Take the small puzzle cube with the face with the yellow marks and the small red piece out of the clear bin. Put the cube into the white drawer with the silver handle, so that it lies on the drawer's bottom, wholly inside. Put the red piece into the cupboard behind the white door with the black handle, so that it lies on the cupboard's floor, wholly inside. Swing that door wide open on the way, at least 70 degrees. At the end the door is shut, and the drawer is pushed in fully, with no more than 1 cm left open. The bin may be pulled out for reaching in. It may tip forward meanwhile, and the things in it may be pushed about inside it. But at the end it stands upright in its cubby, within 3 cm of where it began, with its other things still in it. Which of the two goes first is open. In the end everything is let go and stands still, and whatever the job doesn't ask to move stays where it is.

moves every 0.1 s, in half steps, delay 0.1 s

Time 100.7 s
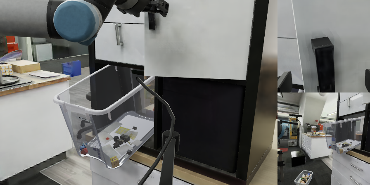C516 R510502482545531584588498453084

R517502517486562516500
R520500505487562514500
R518498486489548510500
R513498473492532507500
R507498461496520505500
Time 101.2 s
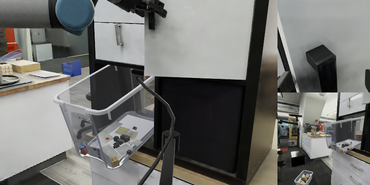C516 R513503484565541564570500429085

R506498454497512501500
R504498449499508502500
R504502444
R504502444
R502504444
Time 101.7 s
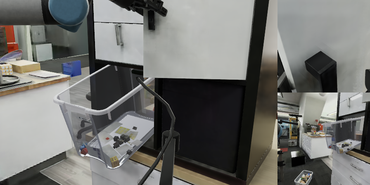C516 R513502478569542559566500424084

R502504444
R502504444
R502506444
R504506444500502500500
R504506444
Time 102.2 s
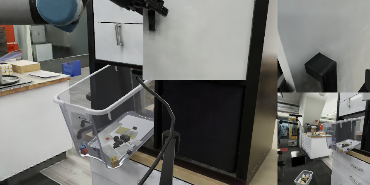C516 R513502471569542559565500424084

R506506445
R506506445500504500500
R506506445
R506504445
R506504445
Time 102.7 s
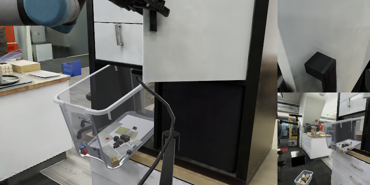C516 R513502463570542558564500423084

R506504450
R506506450
R509506449499502502500
R509506447
R511506448
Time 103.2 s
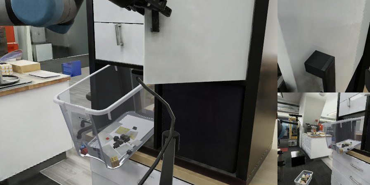C516 R514502456570542558564500423084

R512504446499504502500
R512504446
R512504446
R511506448
R513506449
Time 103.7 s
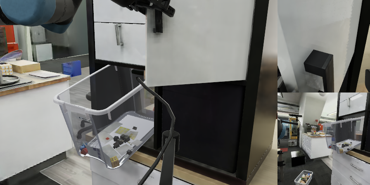C516 R516502449571542557563500422084

R513506449
R515506450500502500500
R517504449
R517504449
R518504447500504500500
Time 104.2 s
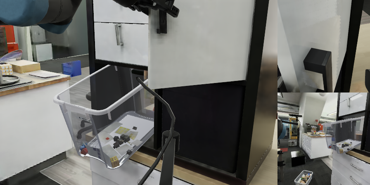C516 R518502442571542557562499422084

R518504447
R519504449
R521504450
R523504451
R523504451
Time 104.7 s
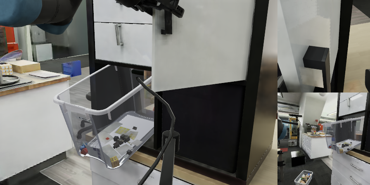C516 R520502435572542556561499421084

R526504450501502503500
R526504450
R526504448
R523504456499504502500
R524504458
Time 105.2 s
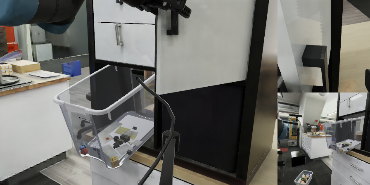C516 R523502429572542555561500421084

R523504460
R523504460
R522502462
R521502464
R521502465
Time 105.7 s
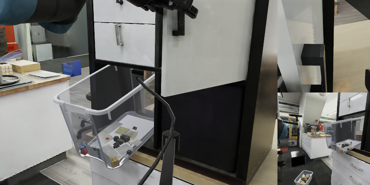C516 R526502424573542554560499420084

R519504469
R518504471
R515504478
R514504480
R514504480
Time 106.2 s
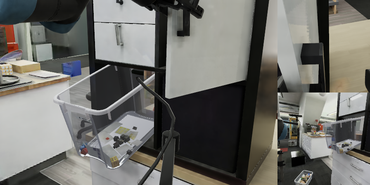C516 R528502420573542554560499420084

R514504480502502501500
R514504480
R513504482
R512502484
R512502484
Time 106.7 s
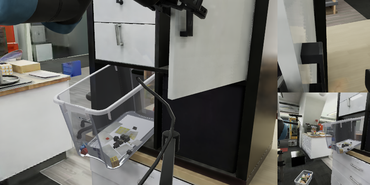C516 R530502418573542554560500420084

R511502485
R509502485
R509504486
R509504486
R509504486
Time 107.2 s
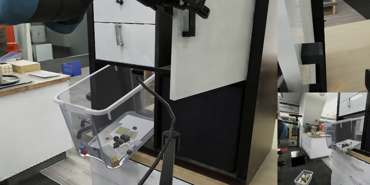C516 R531502417573542554560500420084

R509504486
R509504486
R509504486
R509504486
R509504486
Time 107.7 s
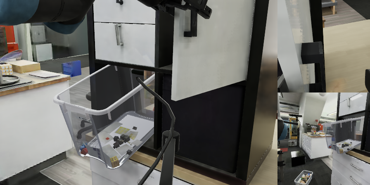C516 R531502416573542554560500420084

R509504486
R508504488
R507504490
R506504492
R503502493
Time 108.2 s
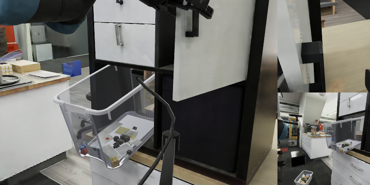C516 R532502415573542554560500420084

R503502493
R503502495
hold
hold
hold
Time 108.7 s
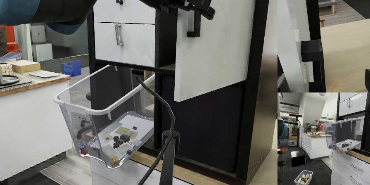C516 R533502414573542554559500420084

hold
R488500497
R477500493
R466500488
R458500487
R454500485
R459500488
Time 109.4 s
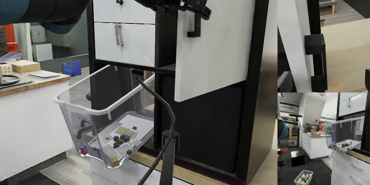C516 R530502412573542554559500420084

R460500497500500500486
R458500505500500500486
R456500513500498500486
R452500517
R451500519
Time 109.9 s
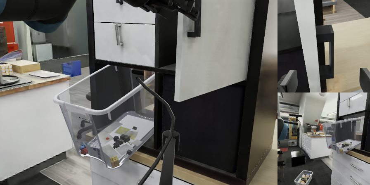C516 R524502412573542554559500420071

R453502520501498498500
R461502517
R467502520501498498475
R472500522501498498475
R475500526501496498475
